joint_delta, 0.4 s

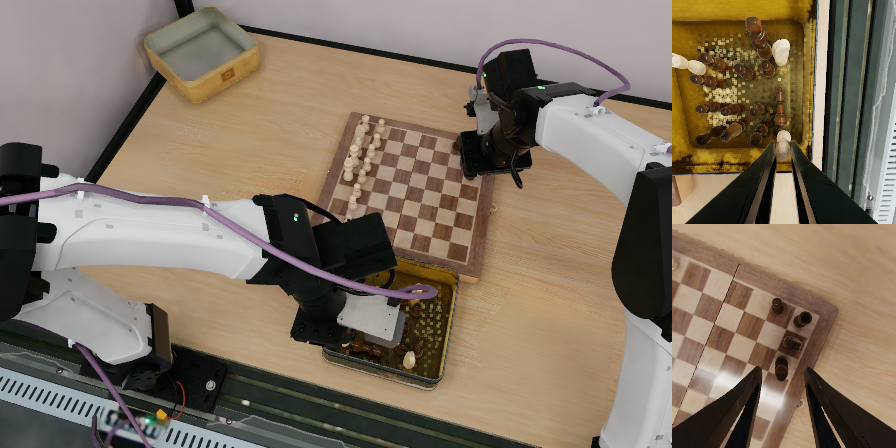R joints 27 122 97 -42 1 4, 450 -85 65, 35 15 -92, 38 -92 0, 41. L joints -60 80 48 -44 9 28, 109 59 64, -1 -26 -96, -100 0 1, 13. Camera -119 6 725, 51 14 -85, 27 -96 0

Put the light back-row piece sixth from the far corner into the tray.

R499500492510498496501 L503508489511498508487
